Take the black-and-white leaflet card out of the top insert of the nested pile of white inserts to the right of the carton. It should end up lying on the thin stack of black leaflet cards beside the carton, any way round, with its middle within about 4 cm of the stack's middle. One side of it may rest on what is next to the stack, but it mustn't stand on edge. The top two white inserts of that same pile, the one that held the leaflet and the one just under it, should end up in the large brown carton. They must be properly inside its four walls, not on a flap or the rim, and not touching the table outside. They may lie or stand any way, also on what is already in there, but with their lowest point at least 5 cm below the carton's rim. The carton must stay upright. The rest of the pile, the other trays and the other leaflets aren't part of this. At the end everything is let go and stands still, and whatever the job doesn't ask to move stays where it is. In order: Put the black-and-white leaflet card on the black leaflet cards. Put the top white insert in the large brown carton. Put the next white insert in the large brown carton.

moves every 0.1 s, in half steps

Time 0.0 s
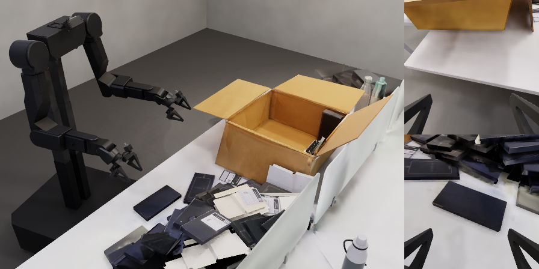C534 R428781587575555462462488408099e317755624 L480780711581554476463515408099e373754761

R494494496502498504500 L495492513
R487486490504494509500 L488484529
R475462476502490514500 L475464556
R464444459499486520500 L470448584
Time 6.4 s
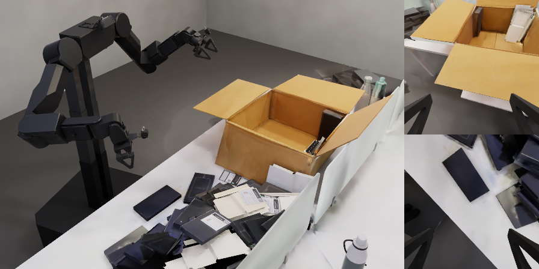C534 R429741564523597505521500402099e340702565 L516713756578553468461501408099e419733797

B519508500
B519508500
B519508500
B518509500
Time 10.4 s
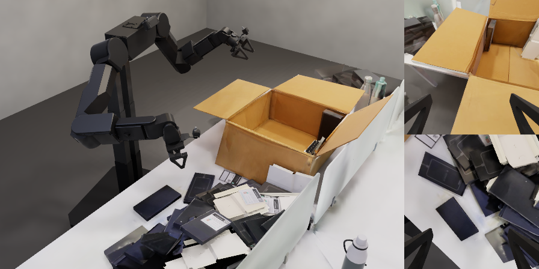C534 R478741563523597505521500402099e389702565 L565713755578553468461501408099e468733797

B518508500
B518508500
B518508500
B518509500
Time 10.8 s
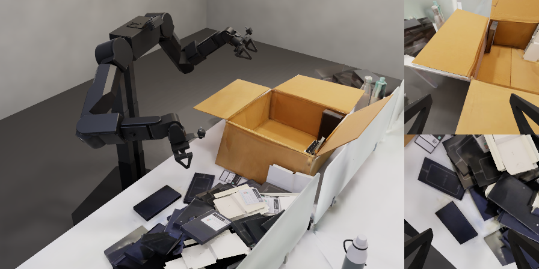C534 R483741563523597505521500402099e394702565 L570713755578553468461501408099e473733797

B519509500
B519509500
B519508500
B519508500
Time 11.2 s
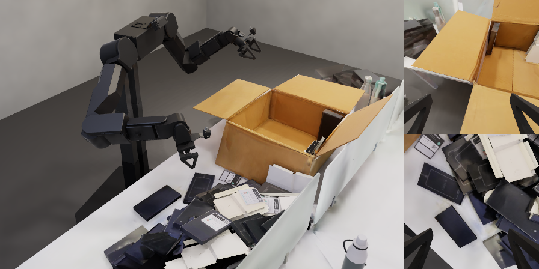C534 R488741563523597505521500402099e399702565 L575713755578553468461501408099e478733797

B518508500
B518508500
B518508500
B518508500
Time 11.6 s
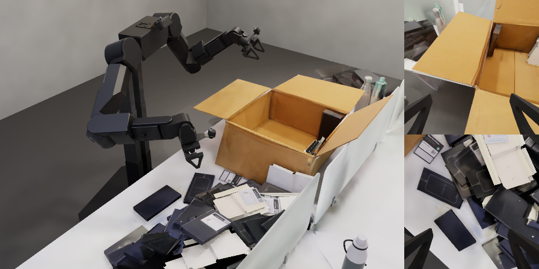C534 R493741563523597505521500402099e404702565 L580713755578553468461501408099e483733797

B518508500
B519508500
B519508500
B519508500
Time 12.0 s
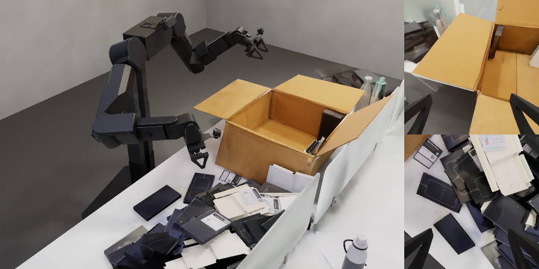C534 R498741563523597505521500402099e409702565 L585713755578553468461501408099e488733797

B519508500
B518508500
B518508500
B518508500
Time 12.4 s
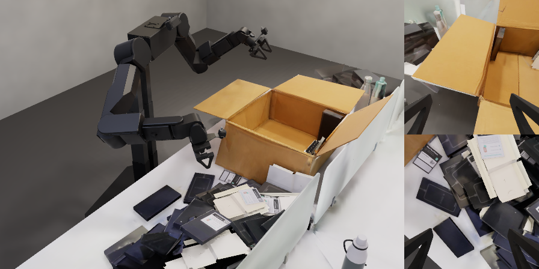C534 R503741563523597505521500402099e413702565 L590713755578553468461501408099e493733796

B518508500
B518508500
B519508500
B519509500
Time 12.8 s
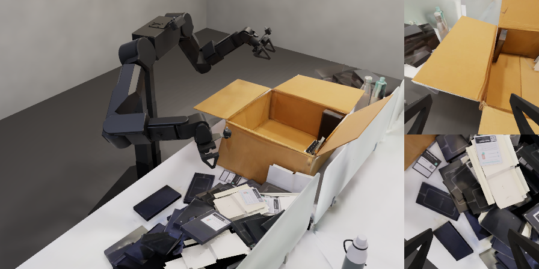C534 R507741563523597505521500402099e418702565 L594713755578553468461501408099e498733796

B519509500
B519509500
B518508500
B518508500
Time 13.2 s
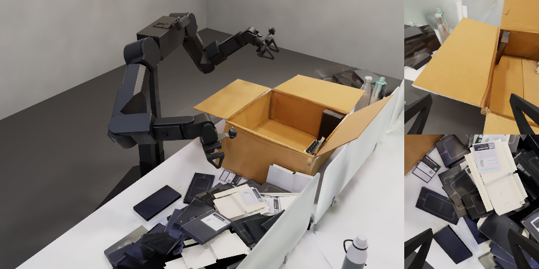C534 R512741563523597505521500402099e423702565 L599713755578553468461501408099e503733797

B518508500
B518508500
B519508500
B519508500
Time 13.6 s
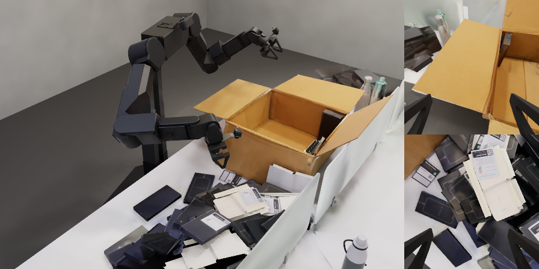C534 R517741563523597505521500402099e428702565 L604713755578553468461501408099e507733796

B519508500
B518508500
B518508500
B518508500
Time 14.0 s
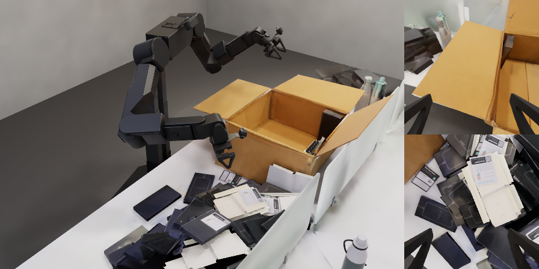C534 R522741563523597505521500402099e433702565 L609713755578553468461501408099e512733796

B518508500
B519508500
B519508500
B519508500
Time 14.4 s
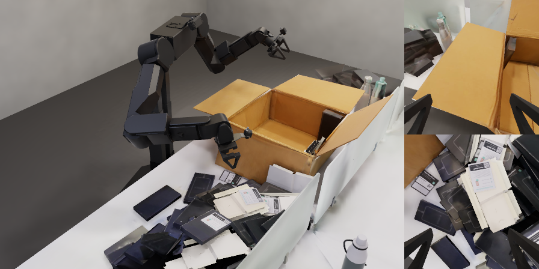C534 R527741563523597505521500402099e438702565 L614713755578553468461501408099e517733796

B519508500
B518509500
B518509500
B518509500
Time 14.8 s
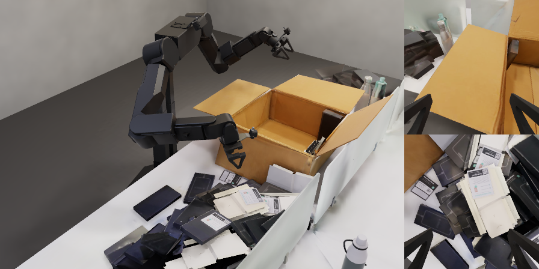C534 R532741563523597505521500402099e443702565 L619713755578553468461501408099e522733796

B518508500
B518508500
B519508500
B519508500
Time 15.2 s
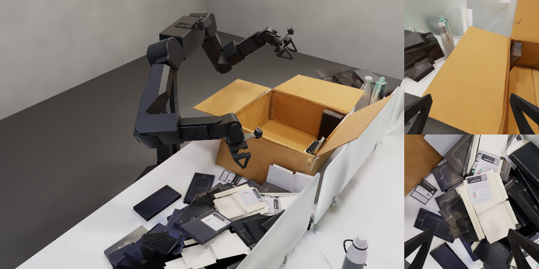C534 R537741563523597505521500402099e448702565 L624713755578553468461501408099e527733796

B519508500
B514506500
B509504500
B505503500
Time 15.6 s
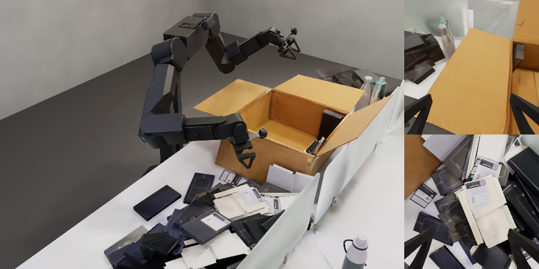C534 R541741563523597505521500402099e452702565 L628713755578553468461501408099e531733796

hold
hold
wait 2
R505510496502498506500
R508518494502496510500
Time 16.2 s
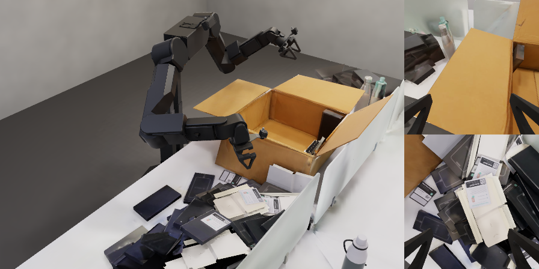C534 R541742563520598505522500402099e454701564 L628713755578553468461501408099e531733796

R520534492504496516500e544480486
R525546492507492521500e562470483
R527558480505490528495
R531564476507490532495
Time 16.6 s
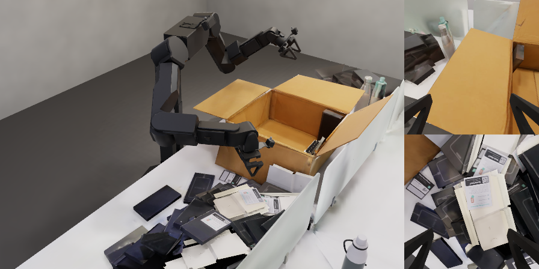C534 R545750561504599509530508405095e466696562 L628713755578553468461501408099e531733796

R536572483507490534494e618468497
R532572478504490535500
R523566473504490535500
R524564479505492533500e631478530
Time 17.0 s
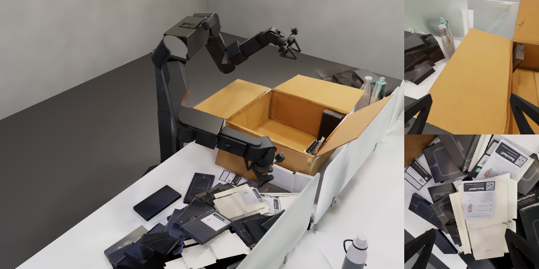C534 R551763560480597514538521410091e488692564 L628713755578553468461501408099e531733796

R517558478500496526500
R508554477498500520500
R497556486500504511500
R489558494498506505500e536508520
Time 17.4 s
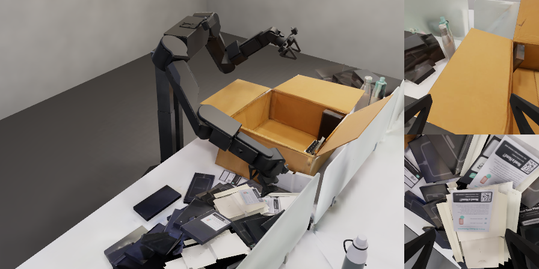C534 R554774558471595515538526411091e504693570 L628713755578553468461501408099e531733796

R481546497e519500510
R478534494496498506500
R499512498
R501506502
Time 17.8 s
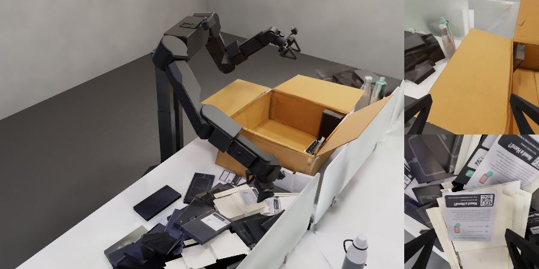C534 R551779558470594515537525411091e506693571 L628713755578553468461501408099e531733796

R502504504
R502504504
R502504504
R502504504
R502504504
R503504503
R503504503
R503504503
R501504502
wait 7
R499510503
R495516504
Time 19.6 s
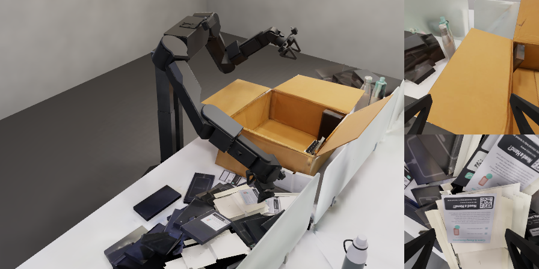C534 R551780558470594514537525411091e507694571 L628713755578553468461501408099e531733796

R496514506
R492518506
R492520506e510500504
R490522506e511498506
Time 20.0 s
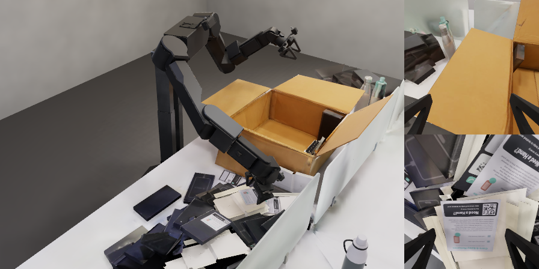C534 R550784559470594514537526411091e508694572 L628713755578553468461501408099e531733796

R489516500
R499508498
R500508500
R498506501
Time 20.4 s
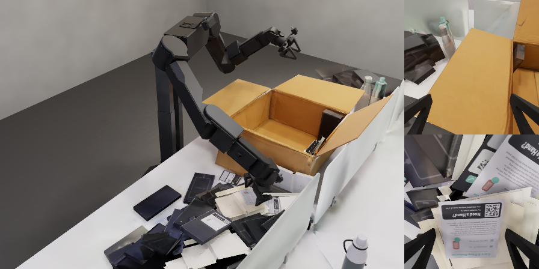C534 R550785559470594514537525411091e509695573 L628713755578553468461501408099e531733796

hold
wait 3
R498502501498500501495
R498502501498500501495
R496502502501498502492
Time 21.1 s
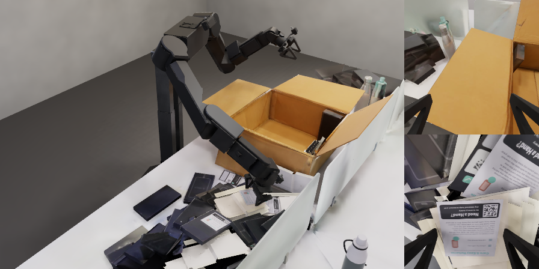C534 R550785559470594513536524410086e509695573 L628713755578553468461501408099e531733796

R496502502501498502492
R499502503500498500492
R500502504502498499492
R499502503502500499492
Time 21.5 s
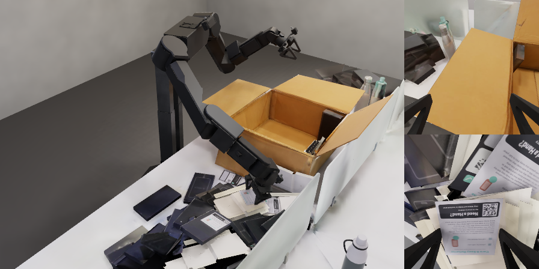C534 R550785559470594513537524410073e509694573 L628713755578553468461501408099e531733796

R499502503500500500492
R499502503500500500492
R497500503503500501495
R497500503503498501495
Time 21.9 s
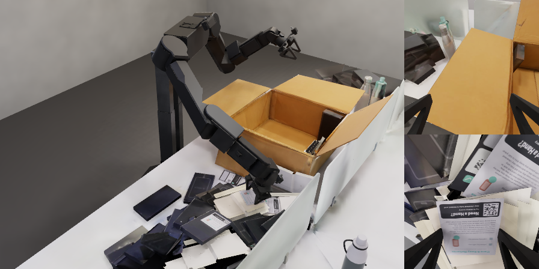C534 R550785559470594513537524410071e509694573 L628713755578553468461501408099e531733796

R499502503502500499506
hold
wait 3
R504486500
R510472498
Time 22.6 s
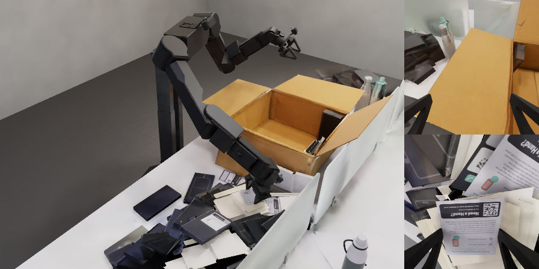C534 R549785559468594514537525410071e508694572 L628713755578553468461501408099e531733796

R516454498
R520438496
R512444508496510491500
R500464526494522490500e445456460
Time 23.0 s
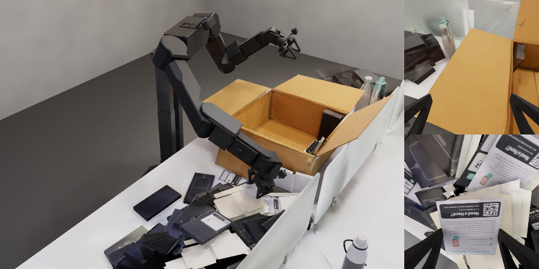C534 R551778561471595514529522407071e504690569 L628713755578553468461501408099e531733796

R479480558495524489500e434462460
R468488569491522493500
R465488588494520492500
R466494592496524491500
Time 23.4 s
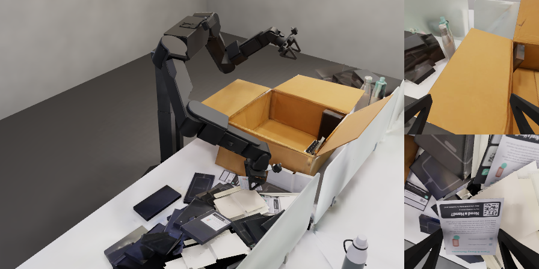C534 R547776571480598510506512401071e492685563 L628713755578553468461501408099e531733796

R459500595496524491500
R460494588496526491500
R464490586498524490500
R466492585495526489500
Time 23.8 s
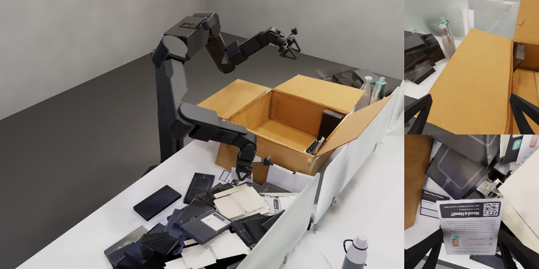C534 R540777586489599507482505402071e485687561 L628713755578553468461501408099e531733796

R464494586496528491500
R463492589498526490500
R470498579495526489500
R474504580496526491500
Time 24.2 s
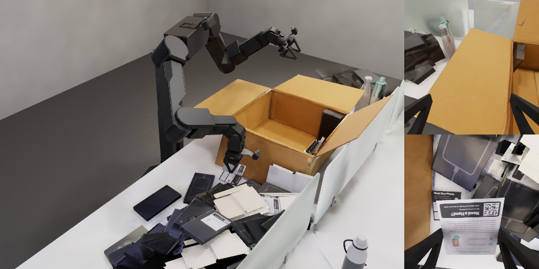C534 R533778598496600500458498409071e482694562 L628713755578553468461501408099e531733796

R484518576499520492500
R489528574503514492500
R492548555505508496500
R497564545
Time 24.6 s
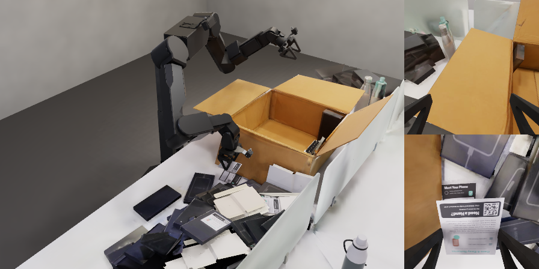C534 R530786610501600500450501413071e482706567 L628713755578553468461501408099e531733796

R502576527
R505582511
R504568498
R505552496
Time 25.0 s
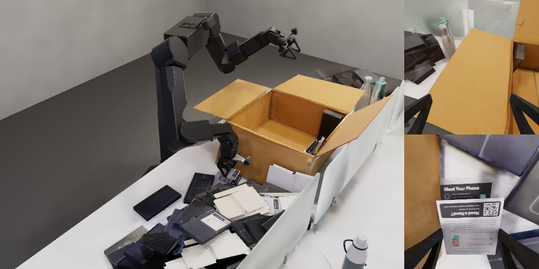C534 R529800614500600502451501413071e483715572 L628713755578553468461501408099e531733796

R508538494
R507534495
R505530496e493524516
R504528494
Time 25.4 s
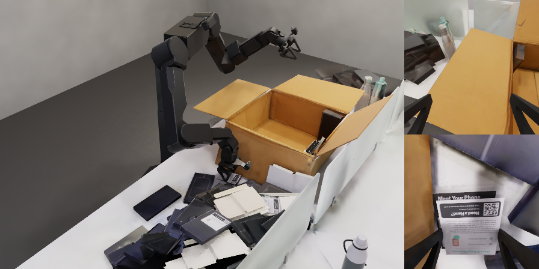C534 R530806614501600500451501413071e483718575 L628713755578553468461501408099e531733796

R503518497
R505506496
R507500495
R506500498
R506500498
R506500498
R506500498
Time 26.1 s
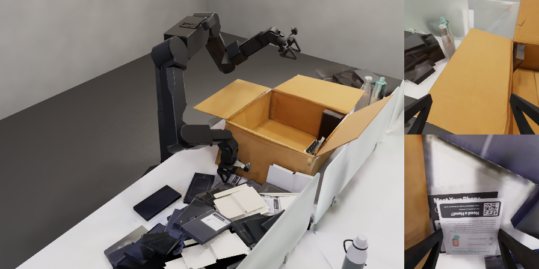C534 R530807614500600501450501413071e483720575 L628713755578553468461501408099e531733796

R506500498
R504500498
hold
hold
hold
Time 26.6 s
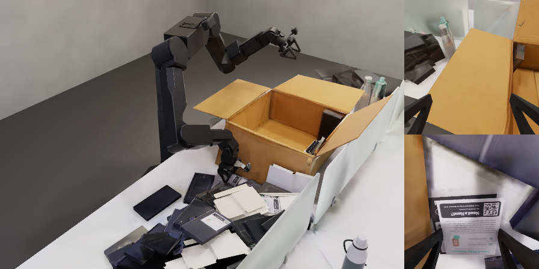C534 R530807614501600501450501414071e483720575 L628713755578553468461501408099e531733796

R501502502500500500514
R500502500500500500511
R500502500500500500507
hold
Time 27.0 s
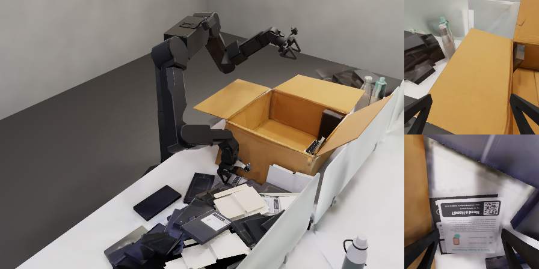C534 R531807614501600501450501414081e483719575 L628713755578553468461501408099e531733796

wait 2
R499484498
R497470499
R500434496
R502406488
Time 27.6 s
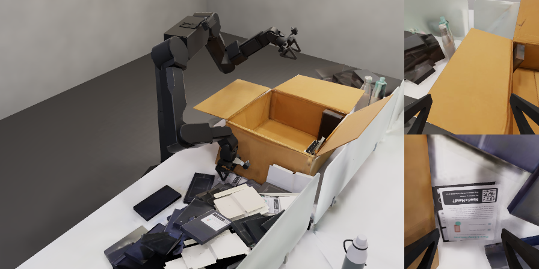C534 R529801614498600501449500414081e482716573 L628713755578553468461501408099e531733796

R505384465498482494500
R498382458500466496500
R490386444498462496500
R483390438497464497500
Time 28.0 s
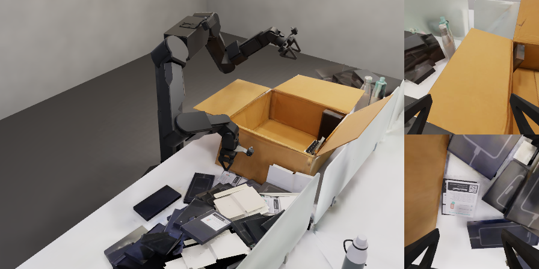C534 R529780606499600502468502405081e479698564 L628713755578553468461501408099e531733796

R485406433497464499500e443404461
R488418427497464499500e434416471
R490444424501470502495
R502454421502470504495
